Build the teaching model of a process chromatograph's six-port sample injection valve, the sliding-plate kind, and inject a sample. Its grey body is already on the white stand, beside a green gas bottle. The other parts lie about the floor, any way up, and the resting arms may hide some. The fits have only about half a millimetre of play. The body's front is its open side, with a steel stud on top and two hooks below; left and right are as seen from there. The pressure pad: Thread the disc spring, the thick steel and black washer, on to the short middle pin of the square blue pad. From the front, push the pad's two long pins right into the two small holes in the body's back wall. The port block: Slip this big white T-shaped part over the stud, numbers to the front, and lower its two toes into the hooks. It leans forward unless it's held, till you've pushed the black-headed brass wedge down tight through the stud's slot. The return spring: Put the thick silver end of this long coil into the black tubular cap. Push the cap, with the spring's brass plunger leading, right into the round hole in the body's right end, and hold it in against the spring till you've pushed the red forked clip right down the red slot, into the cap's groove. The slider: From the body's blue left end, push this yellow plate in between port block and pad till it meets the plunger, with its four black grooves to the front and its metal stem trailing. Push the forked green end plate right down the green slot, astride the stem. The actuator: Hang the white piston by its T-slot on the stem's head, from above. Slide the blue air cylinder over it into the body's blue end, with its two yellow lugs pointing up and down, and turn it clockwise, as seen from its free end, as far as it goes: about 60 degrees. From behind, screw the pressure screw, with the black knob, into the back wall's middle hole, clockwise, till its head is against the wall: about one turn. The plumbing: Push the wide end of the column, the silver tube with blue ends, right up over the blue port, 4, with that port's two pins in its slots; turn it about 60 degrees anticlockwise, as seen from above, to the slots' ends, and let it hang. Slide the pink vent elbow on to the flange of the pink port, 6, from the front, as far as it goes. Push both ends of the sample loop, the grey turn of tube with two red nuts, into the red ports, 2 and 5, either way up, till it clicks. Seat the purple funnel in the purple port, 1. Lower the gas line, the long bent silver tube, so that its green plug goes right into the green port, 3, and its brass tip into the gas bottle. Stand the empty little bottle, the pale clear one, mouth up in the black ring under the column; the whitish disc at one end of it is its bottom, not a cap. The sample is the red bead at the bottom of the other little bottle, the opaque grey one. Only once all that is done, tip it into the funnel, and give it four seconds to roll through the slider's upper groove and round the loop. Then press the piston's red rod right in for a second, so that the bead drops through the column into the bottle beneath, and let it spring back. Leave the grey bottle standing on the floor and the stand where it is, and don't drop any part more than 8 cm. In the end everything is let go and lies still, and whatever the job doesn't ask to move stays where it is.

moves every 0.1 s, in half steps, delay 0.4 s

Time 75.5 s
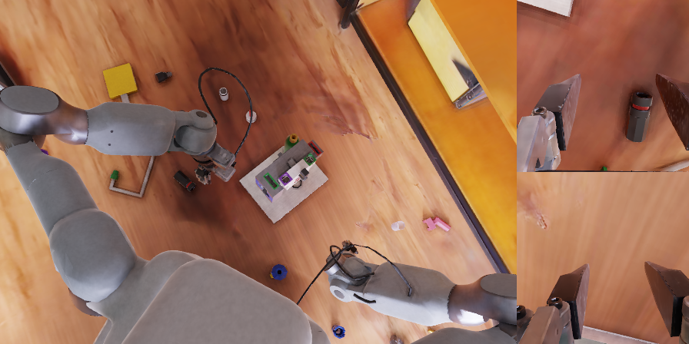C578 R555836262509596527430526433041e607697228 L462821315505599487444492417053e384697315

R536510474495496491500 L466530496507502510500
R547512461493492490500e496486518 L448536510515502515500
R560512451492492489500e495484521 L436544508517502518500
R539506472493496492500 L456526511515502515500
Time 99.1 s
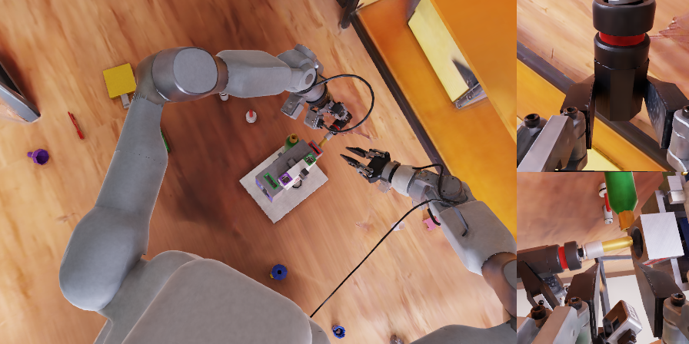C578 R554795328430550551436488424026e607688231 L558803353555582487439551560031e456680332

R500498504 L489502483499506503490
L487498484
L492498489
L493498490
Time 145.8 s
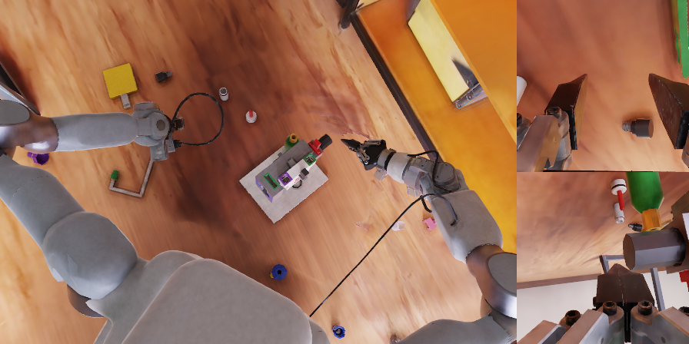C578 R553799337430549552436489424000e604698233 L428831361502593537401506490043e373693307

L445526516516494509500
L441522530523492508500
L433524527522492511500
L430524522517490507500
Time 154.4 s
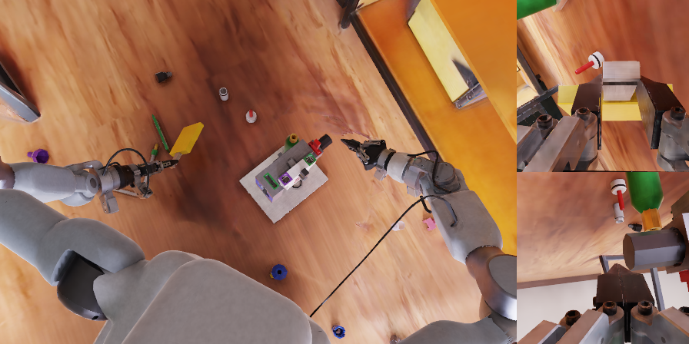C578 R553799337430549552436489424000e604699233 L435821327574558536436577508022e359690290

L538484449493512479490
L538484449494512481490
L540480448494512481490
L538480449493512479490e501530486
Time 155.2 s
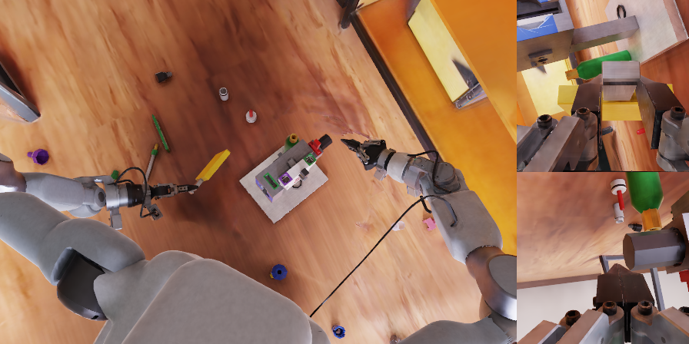C578 R553799337430549552436489424000e604699233 L452813305592535516463592509022e361698289

L539480451493512479490
L538482457494510481490
L522488474496506489490
L517490481497504490490
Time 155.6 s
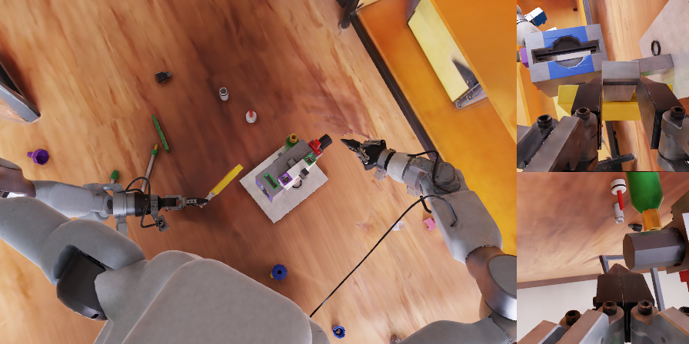C578 R553799337430549552436489424000e604699233 L461809295597522506478597507022e362705286

L518488479499506489490
L522488477496506489490
L516490484497504490490
L514494488499504494490
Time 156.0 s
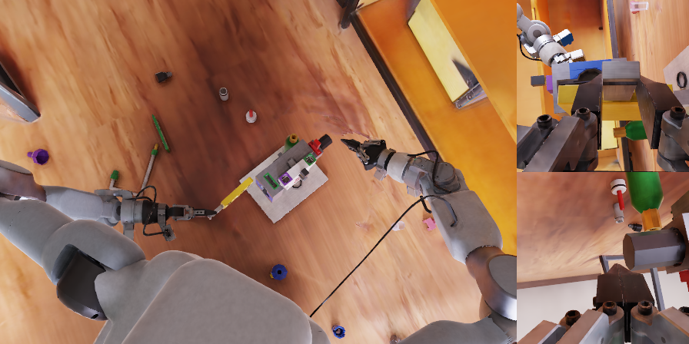C578 R553799337430549552436489424000e604699233 L467806287599511499489599505022e364711285

L510494490497504495490
L509492491497502495490
L510492490499502494490
L510492490499502494490
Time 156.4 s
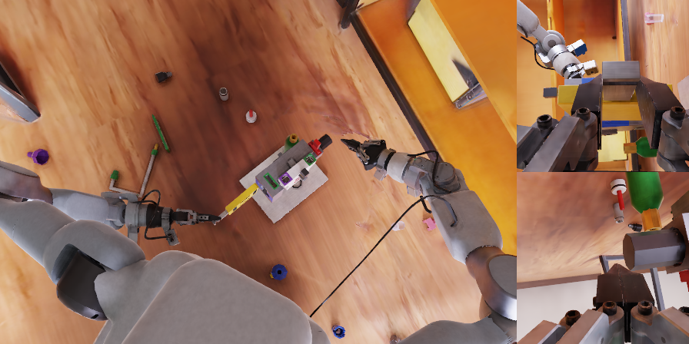C578 R553799337430549552436489424000e604699233 L470804282600505495495600504022e366714285

L509494491
L505496497
L504496498e497506490
Le497506490
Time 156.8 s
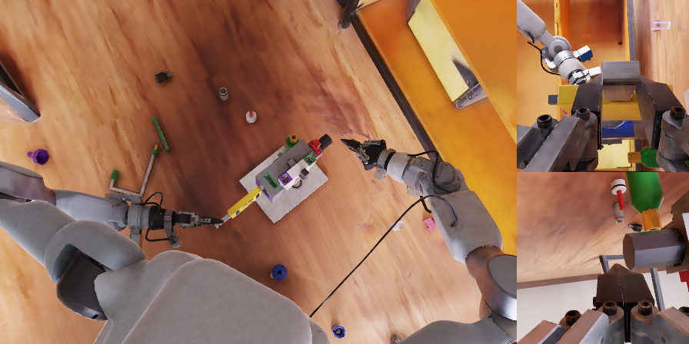C578 R553799337430549552436489424000e604699233 L472803280600502493499600503022e366716285

hold
hold
hold
hold
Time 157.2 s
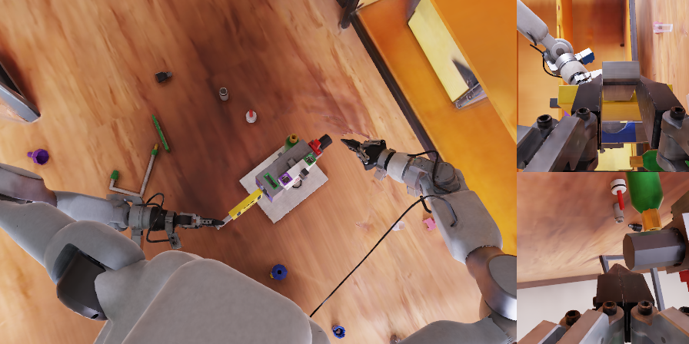C578 R553799337430549552436489424000e604699233 L473803279600501493499600503022e367717284

hold
hold
L506498506
L511498508497500499490
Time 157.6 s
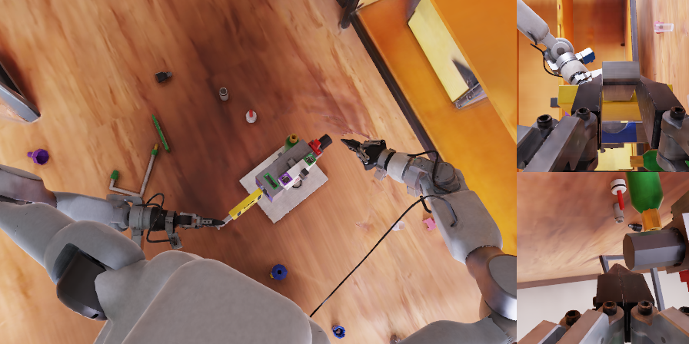C578 R553799337430549552436489424000e604699233 L473802279600501493499600503022e366717283

L511500508
L509500509
L507500510
L508500511
L507500510
L507500510
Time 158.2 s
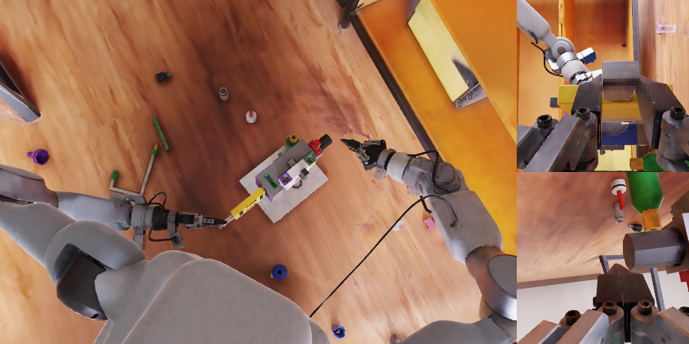C578 R553799337430549552436489424000e604699233 L474802280600500493500600501022e367718283

L507500510
L507500508
L505500504
hold
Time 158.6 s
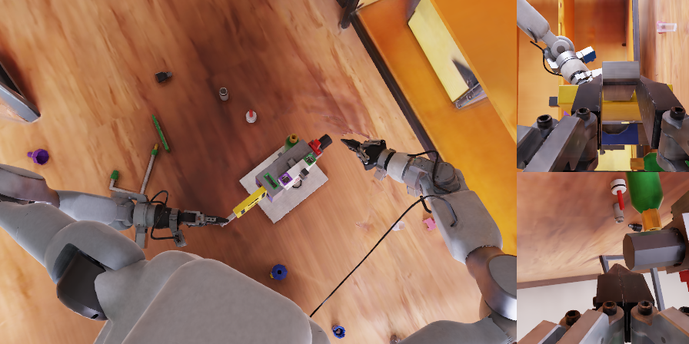C578 R553799337430549552436489424000e604699233 L476802281600500493500600501022e367718284

hold
hold
hold
hold
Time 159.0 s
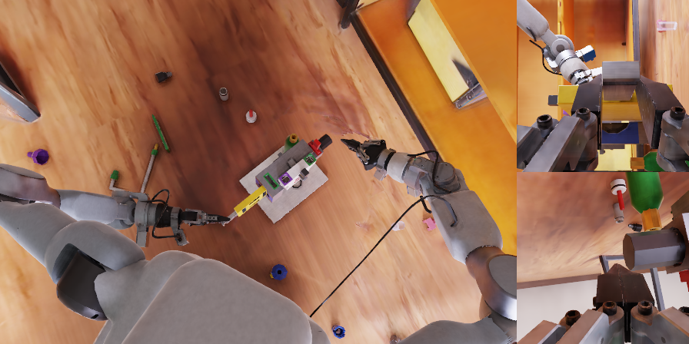C578 R553799337430549552436489424000e604699233 L476802282600500493500600501022e367718284

L509500509
L518500515
L522500520503500501490
L521500518
L521498518
L520498516
L519498515
L517500514
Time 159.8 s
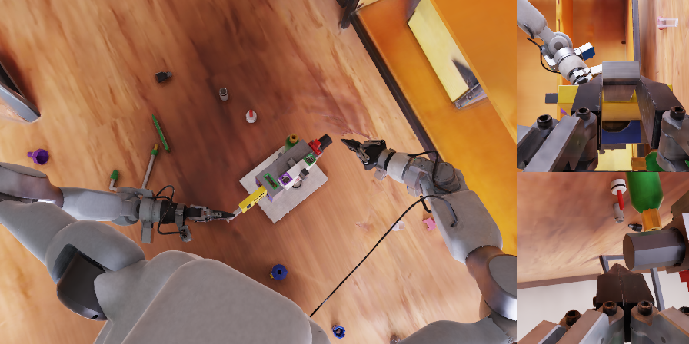C578 R553799337430549552436489424000e604699233 L480802285600501493500600502022e368719285

L517500514
L515500515
L515500515
L516500516
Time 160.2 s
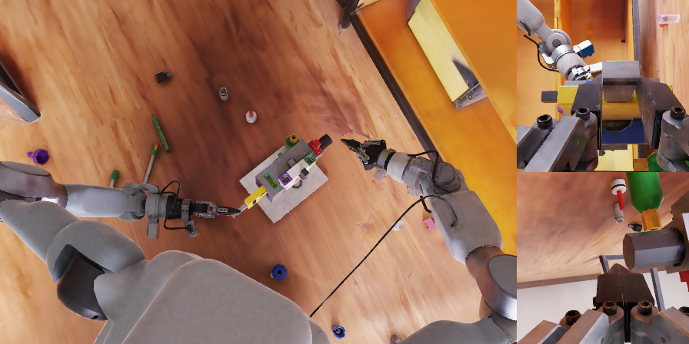C578 R553799337430549552436489424000e604699233 L484802287600501493499600502022e370720286

L512500514
L508500511
L507500510
L507500510
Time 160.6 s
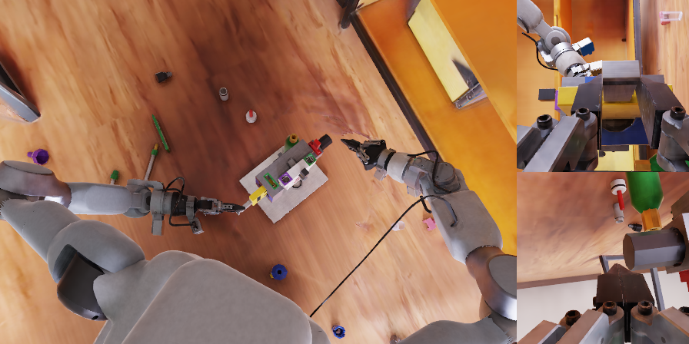C578 R553799337430549552436489424000e604699233 L487802290600501493499600502022e371721286

L509500513
L512502514
L517502518
L520500521
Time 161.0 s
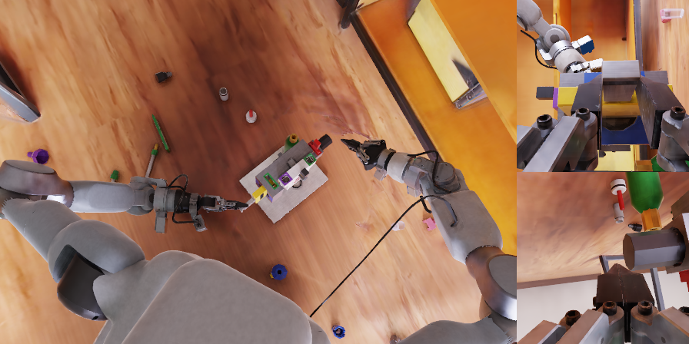C578 R553799337430549552436489424000e604699233 L489802291600501493499600502022e372722287

L523500522
L523500522
L523500522
L522500520
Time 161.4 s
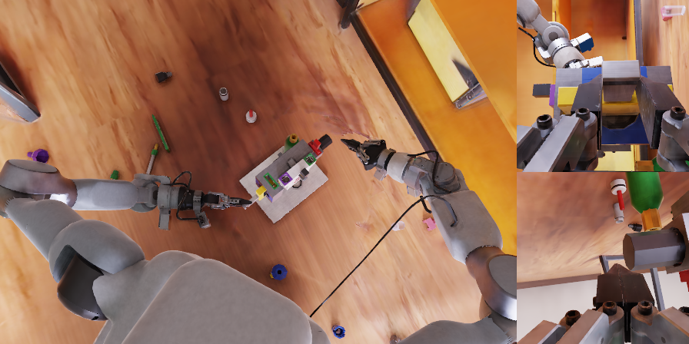C578 R553799337430549552436489424000e604699233 L492802294600501493499600502022e373723287

L514500513
L511500512
L514500513
L515500515
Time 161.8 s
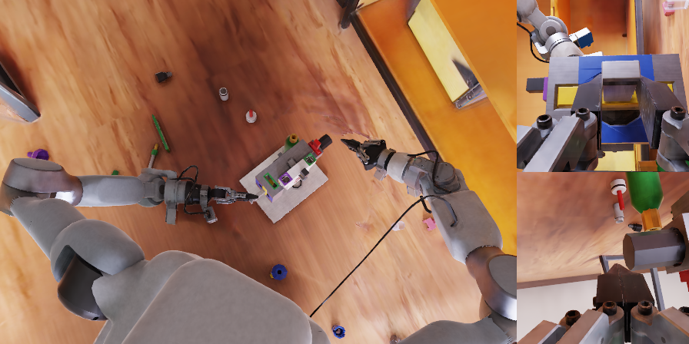C578 R553799337430549552436489424000e604699233 L496802297600501493499600502022e375724288

L510500510
L510500510
L511500512
L510500510
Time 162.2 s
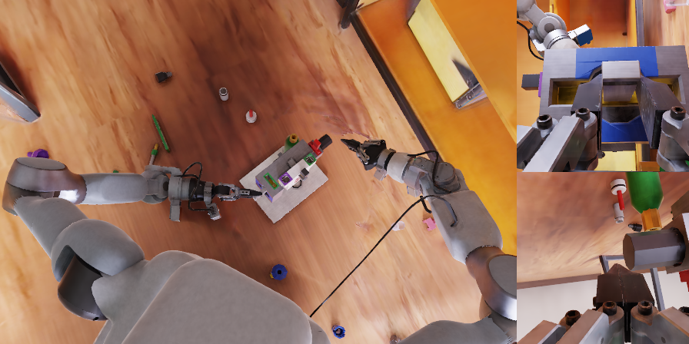C578 R553799337430549552436489424000e604699233 L499802299600501493499600502022e376725289

L508500507
L505500504
L502500504
L504500503
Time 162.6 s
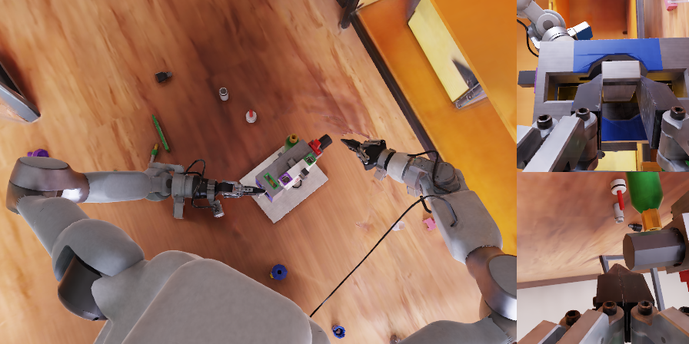C578 R553799337430549552436489424000e604699233 L501802301600501493499600502022e377726290

L504500503
L502500504
L504500503
L504500503
L502500504
L502500504
L504500503
L504500503
L504500503
L502500504
L507498505501500497490
L511498508500502496490
L509498509
L508498507
L504498503
L500498500
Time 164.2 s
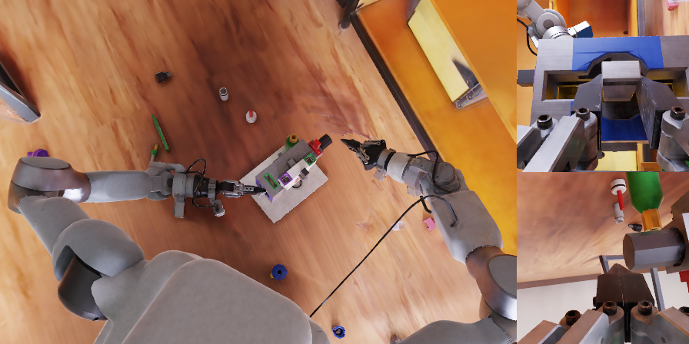C578 R553799337430549552436489424000e604699233 L501802302600500492500600502022e378727290

L500498500500498500514
L500498500500498500506
hold
L496504502
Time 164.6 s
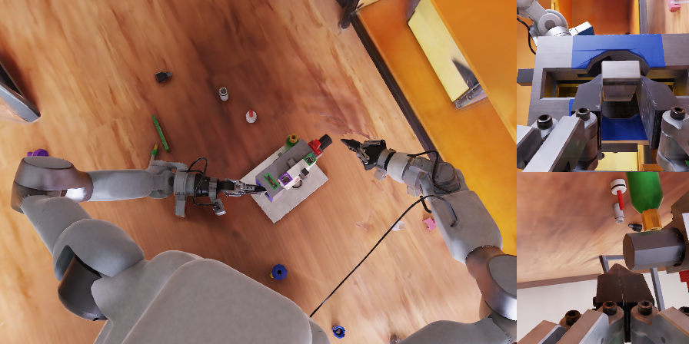C578 R553799337430549552436489424000e604699233 L502802302600499491501600502022e379728290

L496504502
L496504502
L496504500
L496504500
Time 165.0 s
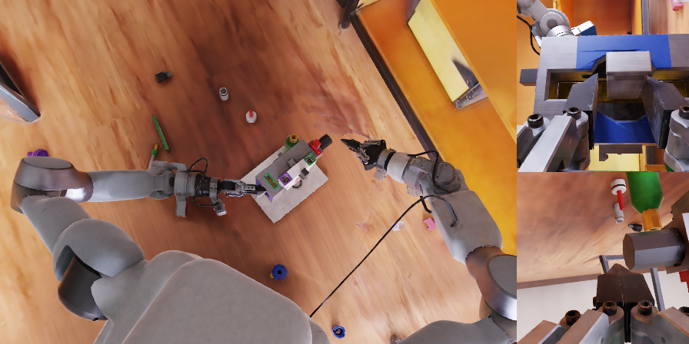C578 R553799337430549552436489424000e604699233 L502801302600499492502600502028e379727290

L498504501
hold
hold
L496502502
L496502502
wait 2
L495504498
L489504497498500501500
L486504496
L485504494497500504500
L493502495497500504473
L499500494498500501473
L502500495499500498479
L502500495499500498479
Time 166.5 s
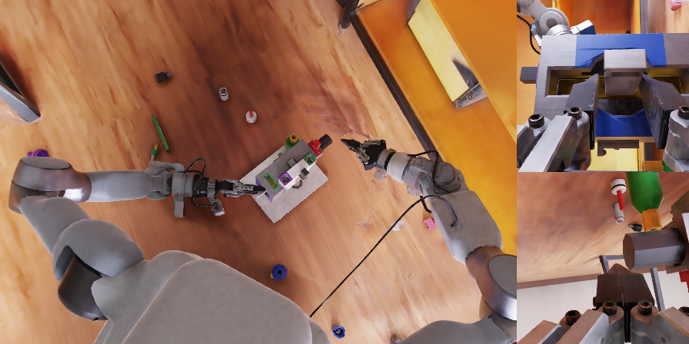C578 R553799337430549552436489424000e604699233 L500802302600499493501600501028e378727290

L502500495500502500479
L502500495
L502500495
L502500495
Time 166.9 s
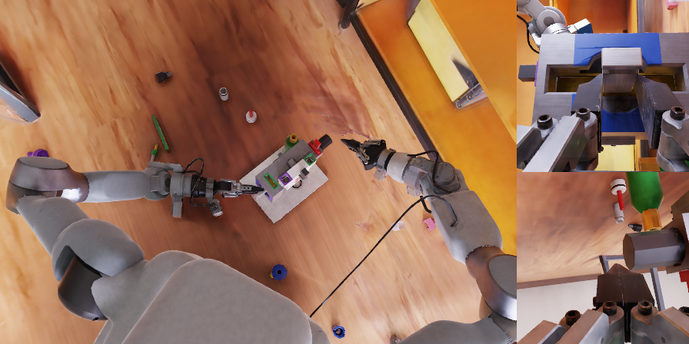C578 R553799337430549552436489424000e604699233 L500802302600500493500600500022e377726290

L502500495
L502500495
L502500495
L500500496
L500500496
L500500496
L500500496
L500500496
L500500496
L501500497
L501500497
L504500498
L505500502
L506500503
L508500507
L510500506
L508500507
L508500507
L508500507
